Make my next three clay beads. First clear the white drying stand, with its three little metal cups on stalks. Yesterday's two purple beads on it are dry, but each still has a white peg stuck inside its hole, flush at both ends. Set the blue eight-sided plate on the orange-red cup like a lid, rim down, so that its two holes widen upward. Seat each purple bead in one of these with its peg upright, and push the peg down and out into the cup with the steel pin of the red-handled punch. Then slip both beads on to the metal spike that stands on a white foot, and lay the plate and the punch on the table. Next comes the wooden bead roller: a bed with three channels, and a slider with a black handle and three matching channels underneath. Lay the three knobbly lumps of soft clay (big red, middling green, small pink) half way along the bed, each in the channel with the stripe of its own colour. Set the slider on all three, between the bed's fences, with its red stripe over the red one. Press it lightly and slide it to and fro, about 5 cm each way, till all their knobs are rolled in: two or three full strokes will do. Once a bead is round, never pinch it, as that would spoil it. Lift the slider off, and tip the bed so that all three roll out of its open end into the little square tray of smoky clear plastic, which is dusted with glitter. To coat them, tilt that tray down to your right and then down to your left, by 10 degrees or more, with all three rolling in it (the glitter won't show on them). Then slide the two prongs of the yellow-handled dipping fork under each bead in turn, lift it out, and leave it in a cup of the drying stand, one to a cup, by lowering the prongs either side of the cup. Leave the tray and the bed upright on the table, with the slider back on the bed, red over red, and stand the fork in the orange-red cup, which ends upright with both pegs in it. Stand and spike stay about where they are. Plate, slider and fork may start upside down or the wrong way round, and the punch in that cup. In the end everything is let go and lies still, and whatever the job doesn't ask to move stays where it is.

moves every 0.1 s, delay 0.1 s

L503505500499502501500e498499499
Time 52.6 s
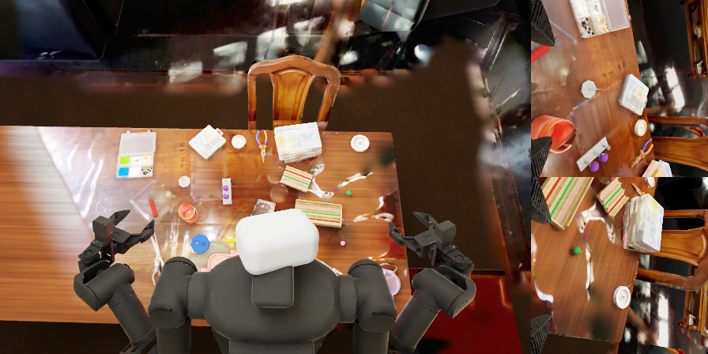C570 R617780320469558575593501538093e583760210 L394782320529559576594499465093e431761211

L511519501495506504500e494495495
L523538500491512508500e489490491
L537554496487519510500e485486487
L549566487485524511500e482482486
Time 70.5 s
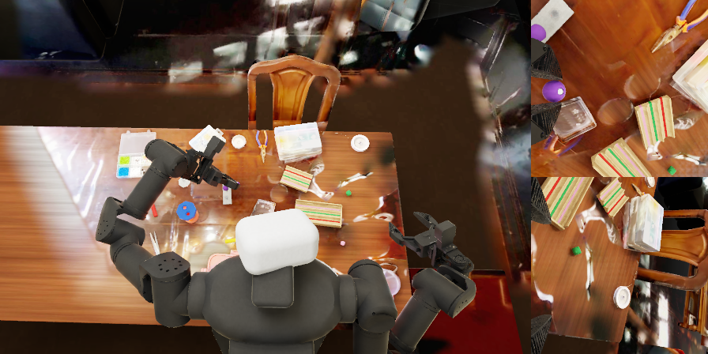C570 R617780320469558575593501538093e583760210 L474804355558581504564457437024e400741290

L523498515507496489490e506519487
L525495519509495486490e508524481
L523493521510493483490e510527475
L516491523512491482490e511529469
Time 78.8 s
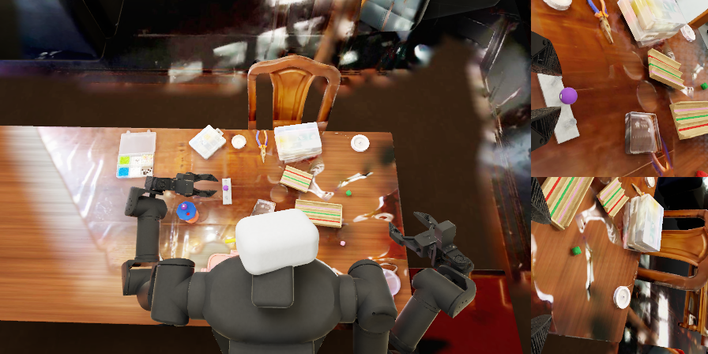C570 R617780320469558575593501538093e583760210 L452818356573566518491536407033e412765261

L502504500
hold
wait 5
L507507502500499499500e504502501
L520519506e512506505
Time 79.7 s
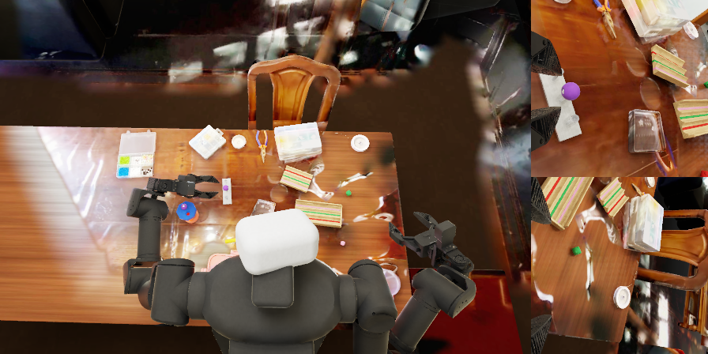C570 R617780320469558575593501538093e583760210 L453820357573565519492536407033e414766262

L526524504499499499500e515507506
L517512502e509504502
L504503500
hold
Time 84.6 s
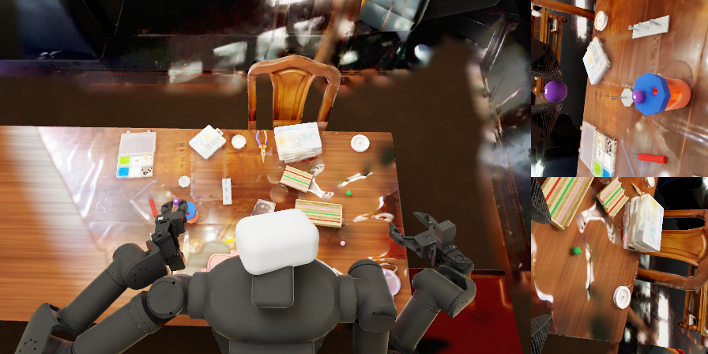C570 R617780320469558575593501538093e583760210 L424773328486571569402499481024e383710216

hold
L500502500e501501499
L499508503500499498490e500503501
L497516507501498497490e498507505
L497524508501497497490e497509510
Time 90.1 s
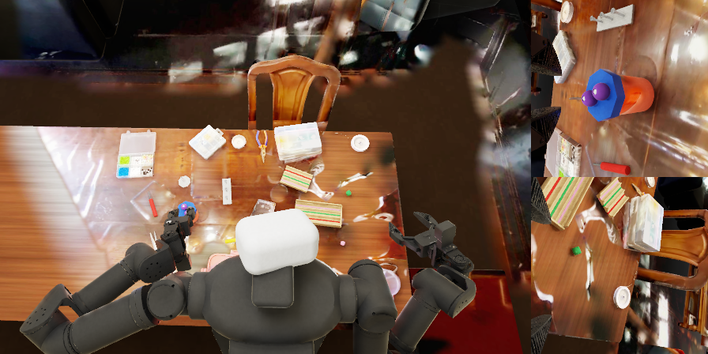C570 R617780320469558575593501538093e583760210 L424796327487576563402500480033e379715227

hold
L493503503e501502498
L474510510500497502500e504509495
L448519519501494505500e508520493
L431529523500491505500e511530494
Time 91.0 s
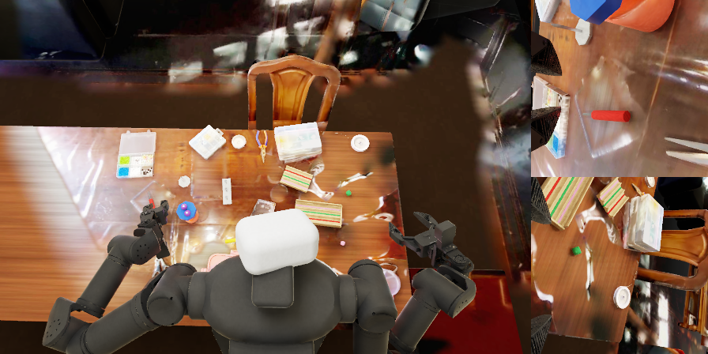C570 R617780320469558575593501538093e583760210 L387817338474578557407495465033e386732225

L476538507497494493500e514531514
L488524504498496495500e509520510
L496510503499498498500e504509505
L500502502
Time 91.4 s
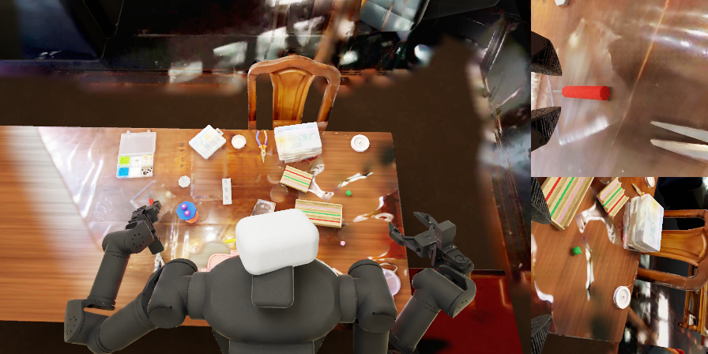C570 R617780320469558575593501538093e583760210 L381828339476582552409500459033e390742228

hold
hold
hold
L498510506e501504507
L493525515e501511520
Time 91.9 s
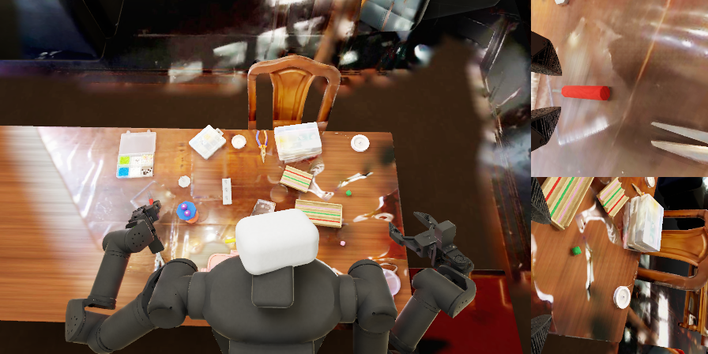C570 R617780320469558575593501538093e583760210 L381829340476582552409500459033e391743230

L490529517e501511523
L494516510e500506514
L498504504
hold
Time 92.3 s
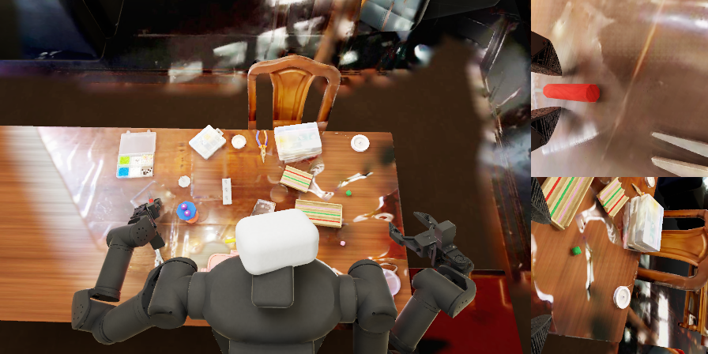C570 R617780320469558575593501538093e583760210 L379836345477582552409500459033e391746235

hold
hold
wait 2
L500500500500501500466
L500500500500501500466
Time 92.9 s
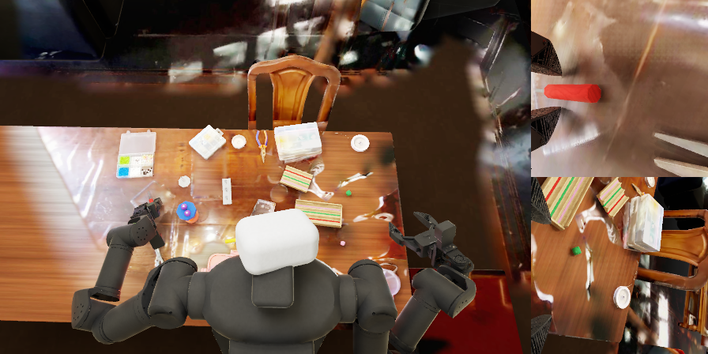C570 R617780320469558575593501538093e583760210 L379836345477582553408500460025e391746235

L499500499500500500475
L499501498500500500485
L500501499500500500485
L500501499500500500485
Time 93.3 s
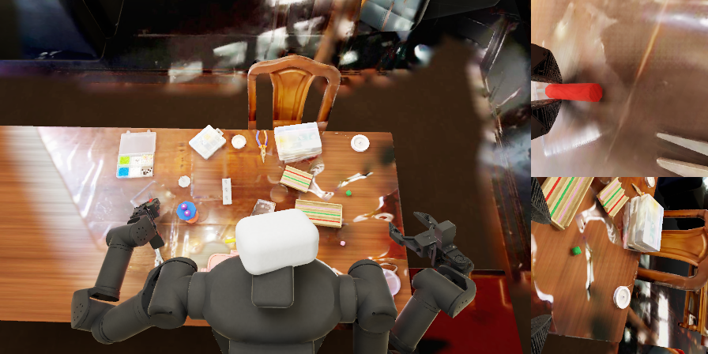C570 R617780320469558575593501538093e583760210 L379836345477582553408500460016e390745235

L500486499
L500471498
L508457499
L518455496
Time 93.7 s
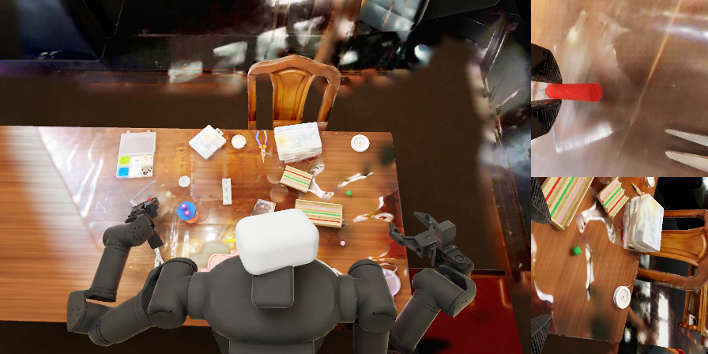C570 R617780320469558575593501538093e583760210 L380827344477582552409500459016e389743233

L525455495
L524455494
L524455495
L524455495
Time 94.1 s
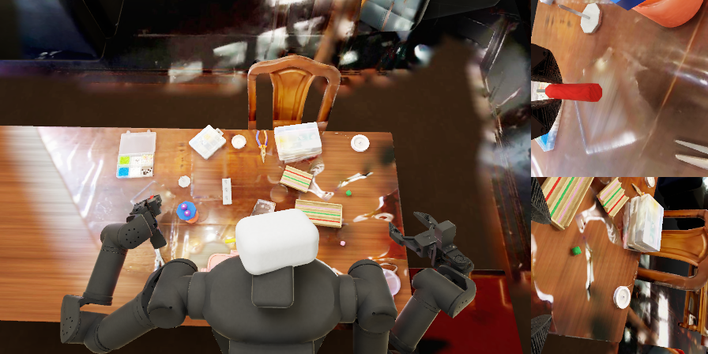C570 R617780320469558575593501538093e583760210 L390809341477582552408500460016e388739229

L525455495
L524455495
L514472497
L504490500
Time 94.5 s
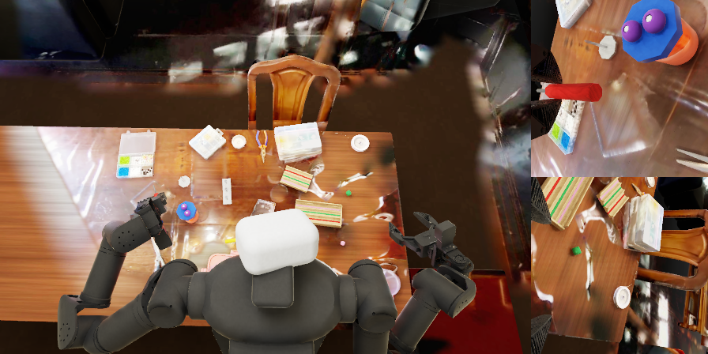C570 R617780320469558575593501538093e583760210 L399794339477582553408500460016e388738228

hold
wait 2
L500499500500499499490e500500500
L502498501501495495490e502503499
L503496504503489488490e505507498
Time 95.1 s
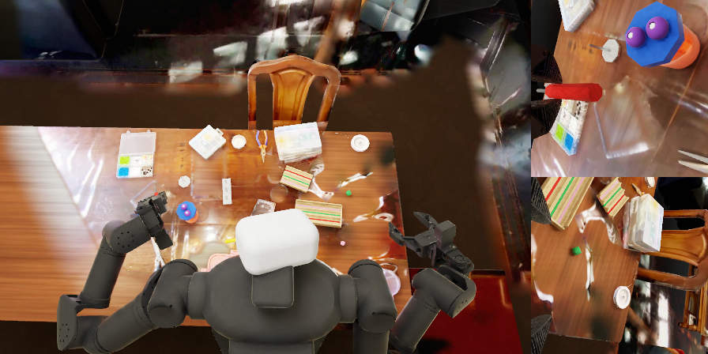C570 R617780320469558575593501538093e583760210 L399794339478582552409503458016e389739227

L503495506504484482490e509511496
L501494506504479478490e512514495
L500494506504475474490e514516495
L500496504503472470490e517518494
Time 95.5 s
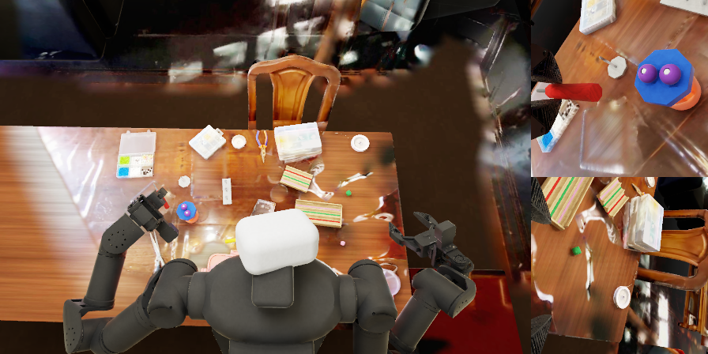C570 R617780320469558575593501538093e583760210 L402792341490585551430531435016e393743226

L500498501501470467490e519519495
L501501498499469464490e521520495
L504504496497469462490e523521496
L508506493495471461490e524521498
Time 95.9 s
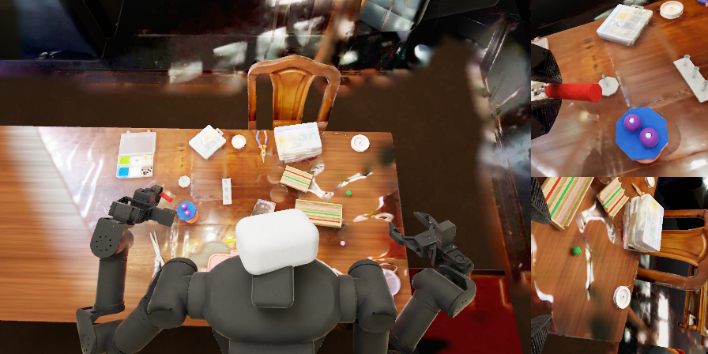C570 R617780320469558575593501538093e583760210 L404792340513586549487550415015e400751224

L514506492494473460490e524520499
L518506492493476460490e523518500
L523504492493481462490e522516501
L524501492493484465490e521515502
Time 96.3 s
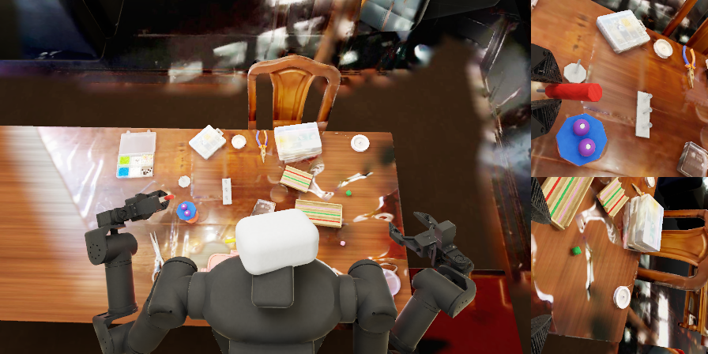C570 R617780320469558575593501538093e583760210 L412795336545576548541530414015e409758223

L523499494493487469490e518513503
L521497496494491474490e515510503
L516496497496494480490e511507503
L509497499498496488490e507504501
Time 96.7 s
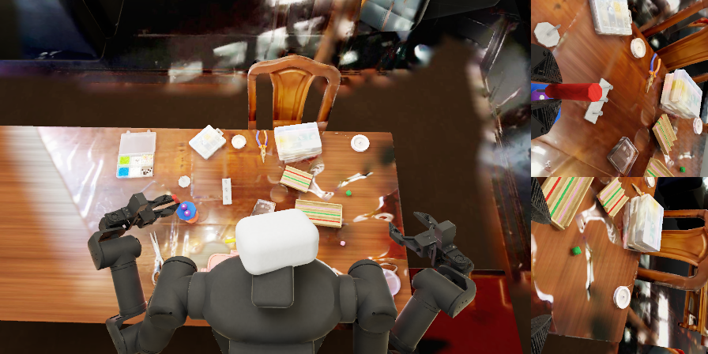C570 R617780320469558575593501538093e583760210 L421794333564560548559503419016e415762224

L502498500500498496490e503502500
hold
hold
hold
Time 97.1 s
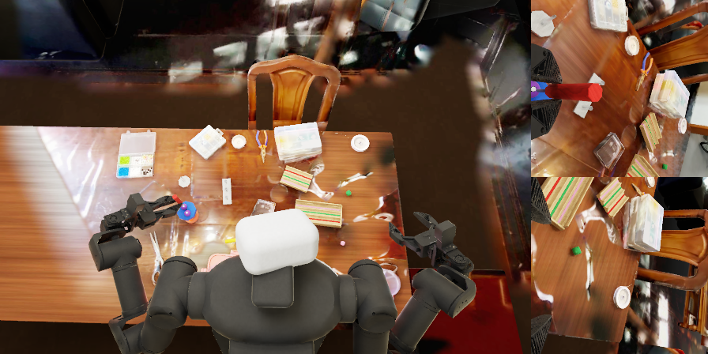C570 R617780320469558575593501538093e583760210 L422793333565558549560500420016e416763224

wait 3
L500501500
L500503501
L500504501
L501505500e494496498
L502505500e493495497
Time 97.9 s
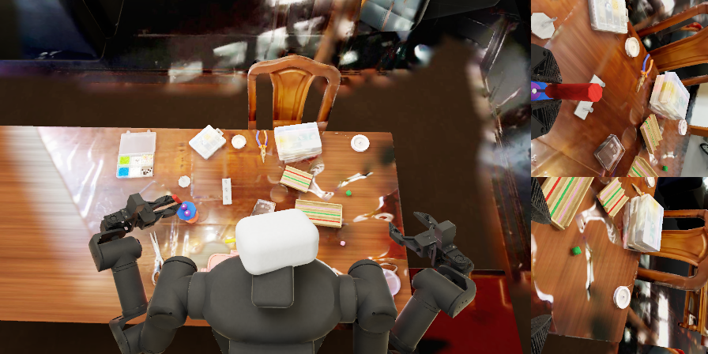C570 R617780320469558575593501538093e583760210 L421794334565557550560501420016e416762224

L501506498
L501505499
L501505499
L501505499
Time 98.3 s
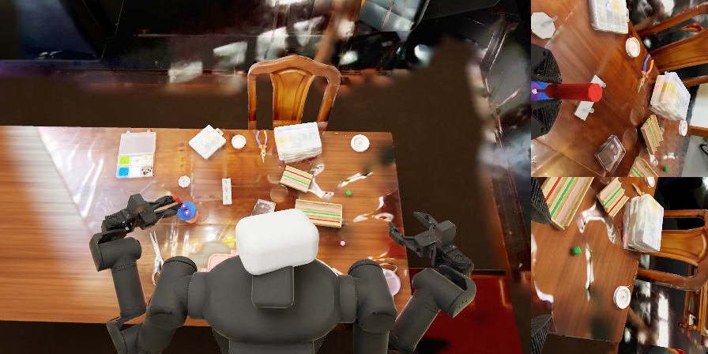C570 R617780320469558575593501538093e583760210 L422795334565557550560501420016e415761223

L501505499
L501505499
L501506499
L501505499
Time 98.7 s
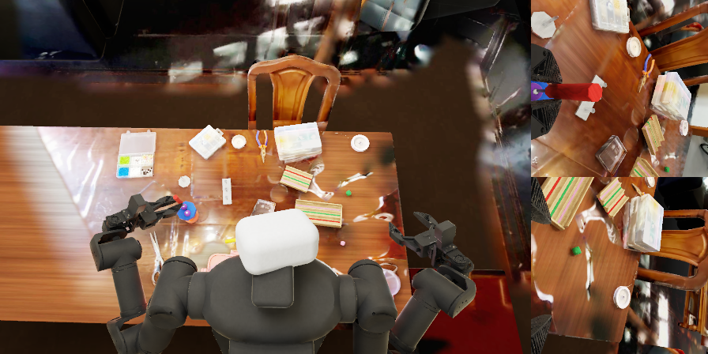C570 R617780320469558575593501538093e583760210 L422797334565557550560501420016e415762223

L501505499
L501506499
L501507499
L501505499
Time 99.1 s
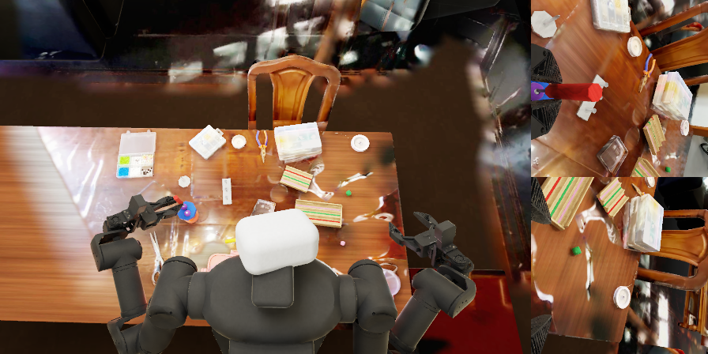C570 R617780320469558575593501538093e583760210 L422798334565557550560501420016e415762223

L501505499
L501506499
L501507499
L501505499
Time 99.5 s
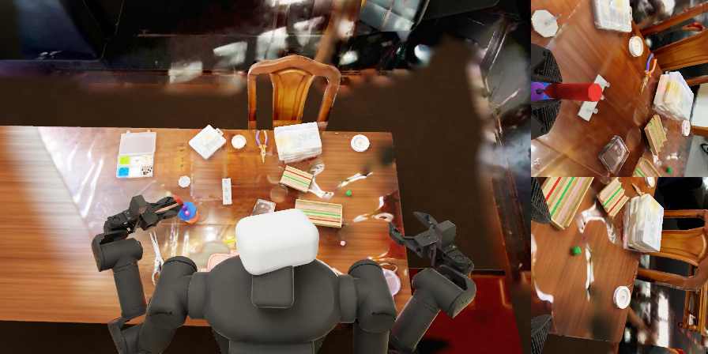C570 R617780320469558575593501538093e583760210 L422799334565557550560501420016e416762223

L500505499
L500505499
L501506500
L502504500
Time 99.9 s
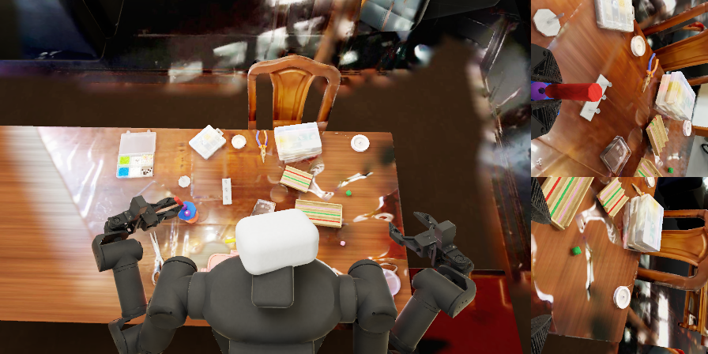C570 R617780320469558575593501538093e583760210 L421800333565558550560501420016e416762223

L501502500
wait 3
L501499500
L501497500
L501496500
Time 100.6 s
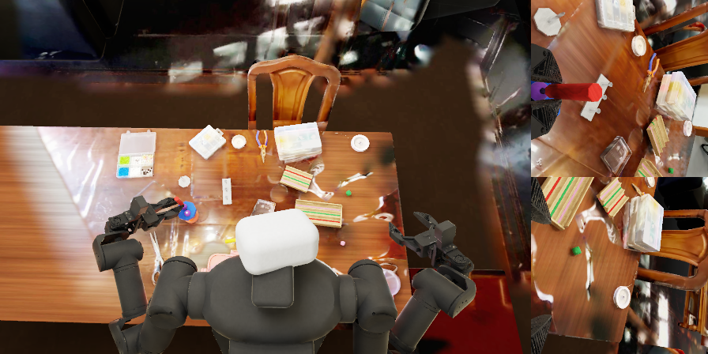C570 R617780320469558575593501538093e583760210 L422801333565557549560500420016e416762223

L500495500
L499495500
L499494500
L499494500
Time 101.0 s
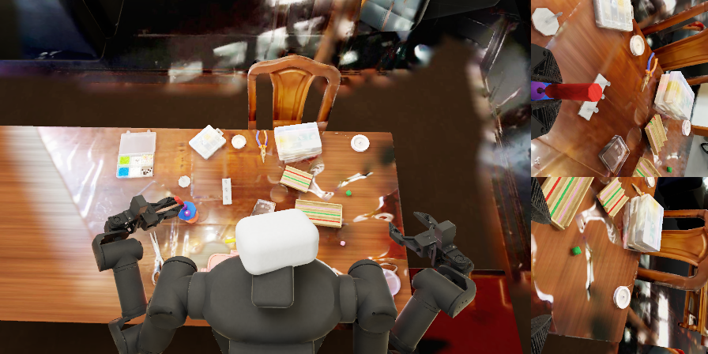C570 R617780320469558575593501538093e583760210 L422799333565557549560500420016e416762223

L499495500
L499495499
L500495499
L500491499
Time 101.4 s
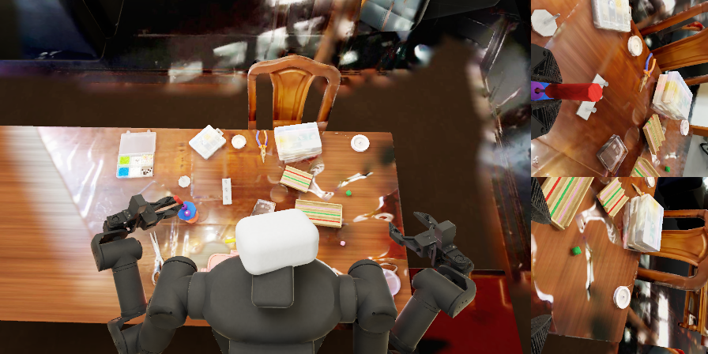C570 R617780320469558575593501538093e583760210 L422797334565557550560501420016e415762223

L500487499
L499490500
L499496500
hold
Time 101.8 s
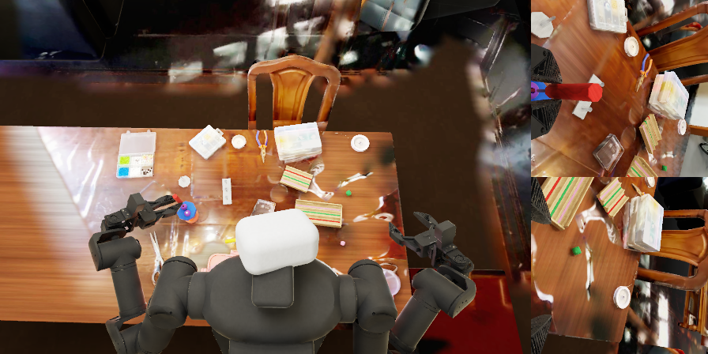C570 R617780320469558575593501538093e583760210 L422794334565557549560501420016e415761222

hold
L504500493e503499494
L512500481e512497482
L514500477e515496478
L508500486e509498488
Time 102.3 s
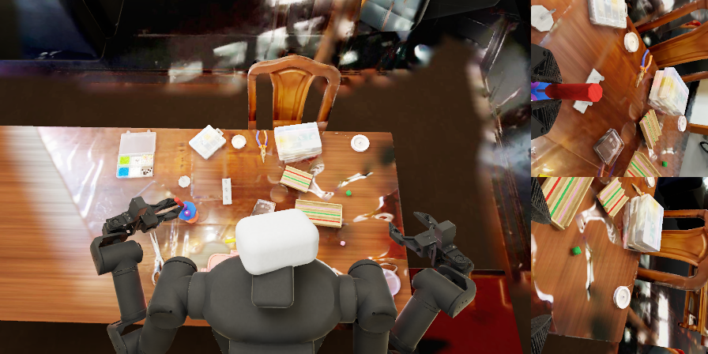C570 R617780320469558575593501538093e583760210 L425793328565557549560500420016e417761219

L502500496
hold
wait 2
L499502499
L499503499
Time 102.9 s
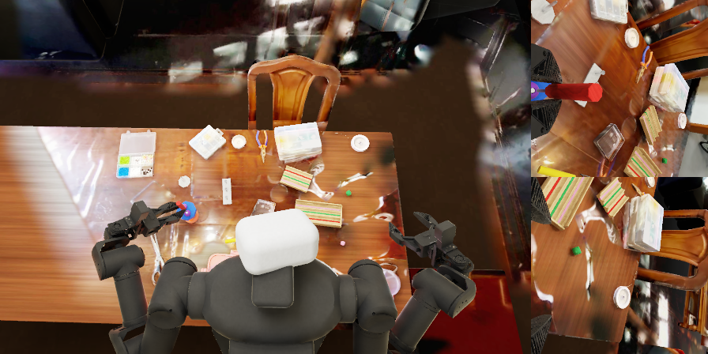C570 R617780320469558575593501538093e583760210 L426793327565557549560501420016e419760216

L499504499
L500504500e494495498
L500504500e493495497
L501505499
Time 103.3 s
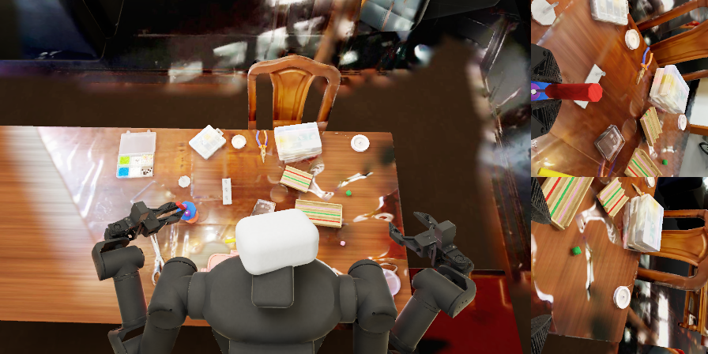C570 R617780320469558575593501538093e583760210 L425794327565557550560501420016e418760216

L501505499
L501505499
L500505500
L501504500
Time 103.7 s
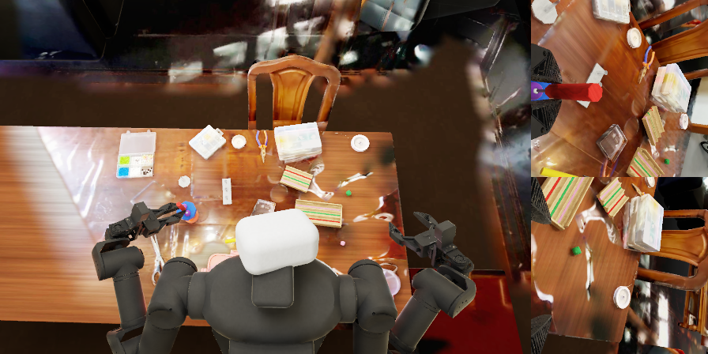C570 R617780320469558575593501538093e583760210 L425796327565557549560501420016e417759215

L501504500e494496499
L501505500e494496498
L500505499
L501504500
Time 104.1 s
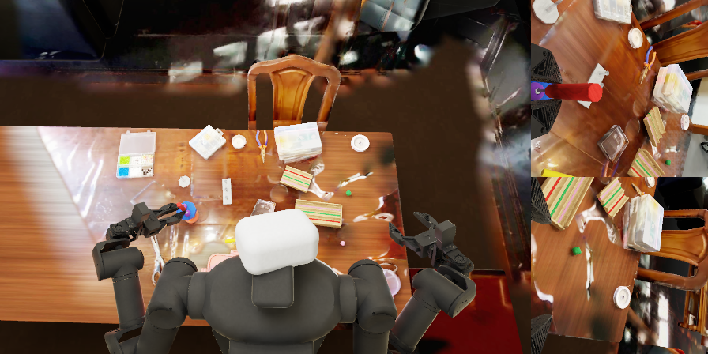C570 R617780320469558575593501538093e583760210 L425797327565557550560501420016e416758215

L501505500
L501506500
L501504500
L501504500
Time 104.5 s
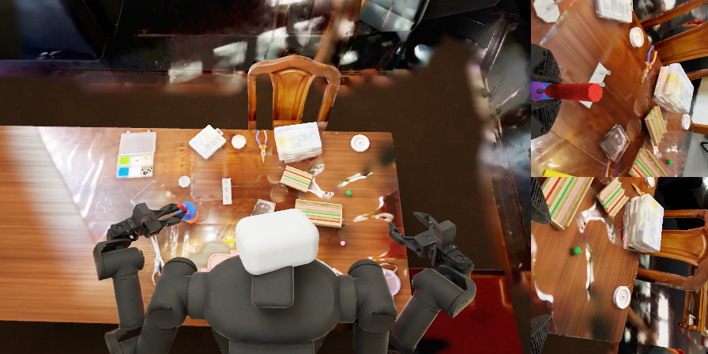C570 R617780320469558575593501538093e583760210 L425798327565557549560501420016e416758215

L501505500
L500506500
L500504500e495497500
L501504500e495497499
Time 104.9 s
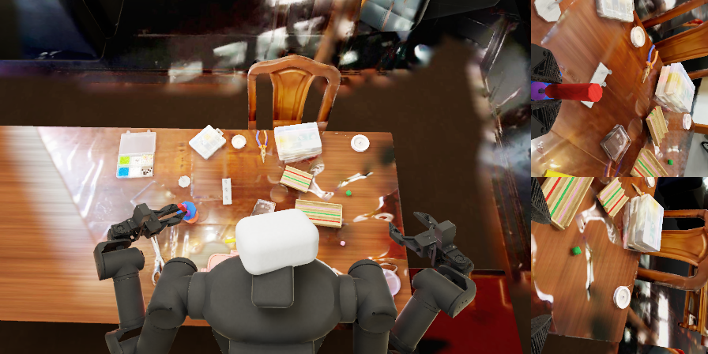C570 R617780320469558575593501538093e583760210 L425799327565557550560501420016e416758215

L501505499
L501506499
L500504500
hold
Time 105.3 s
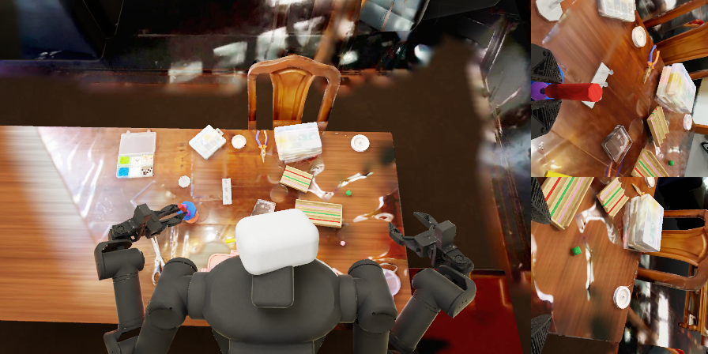C570 R617780320469558575593501538093e583760210 L425801327565557549560501420016e415757215

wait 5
L500498500
L500496500
L500495500
L500494500
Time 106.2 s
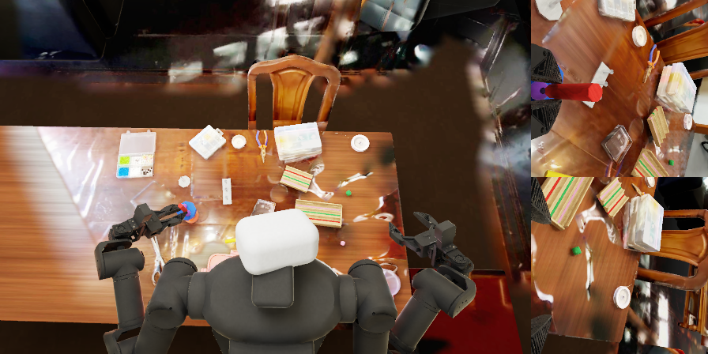C570 R617780320469558575593501538093e583760210 L426800327565557549560500420016e415757215

L500494499
L499494499
L499495499
L499495499
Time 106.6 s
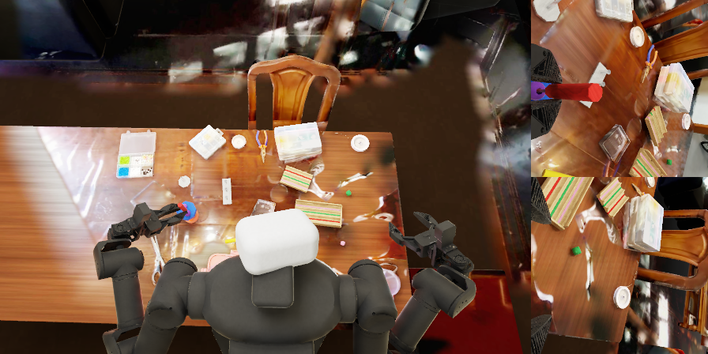C570 R617780320469558575593501538093e583760210 L426799327565557549560501420016e415757215

L500495499
L499495499
L499491499
L499486499
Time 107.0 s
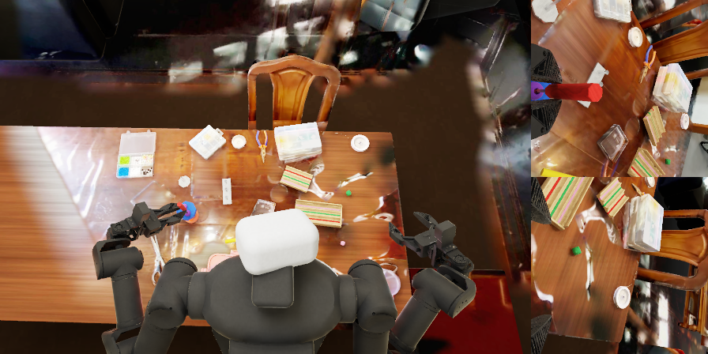C570 R617780320469558575593501538093e583760210 L426796327565557549560500420016e415757215

L499490499
L499496499
hold
hold
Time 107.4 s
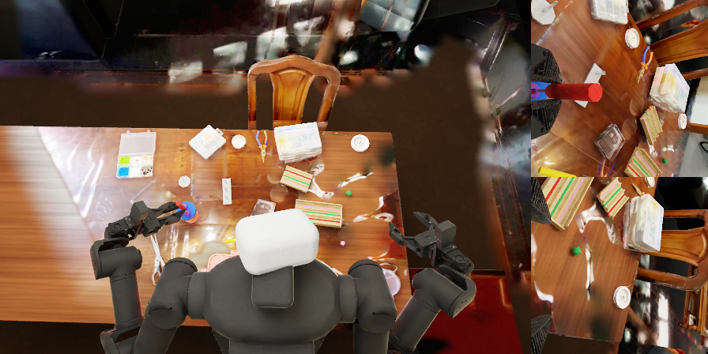C570 R617780320469558575593501538093e583760210 L425794327565557549560501420016e414756215

L500482499
L500465499
L499455501
L499455501
L499472502
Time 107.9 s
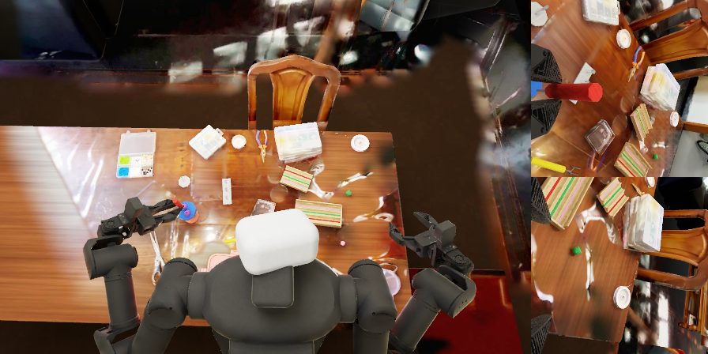C570 R617780320469558575593501538093e583760210 L426779326566557549560499420015e411755215

L498490502
hold
hold
L499501502e498500502
L498507507499501503490e494499506
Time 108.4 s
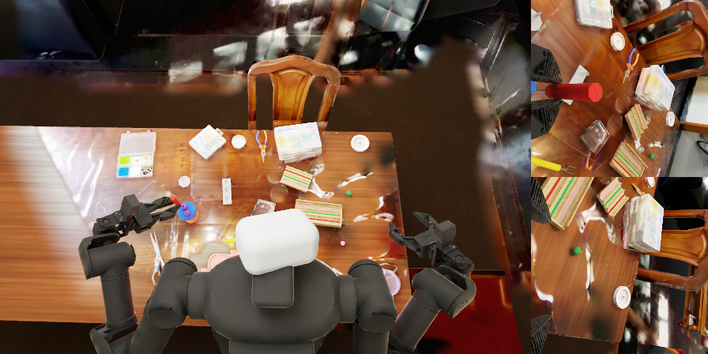C570 R617780320469558575593501538093e583760210 L425776327565558549560500420016e410754216

L497517513499503508490e488499511
L497526518499505512490e484497516
L496533521498507516490e480496520
L494539524498509520490e477494524
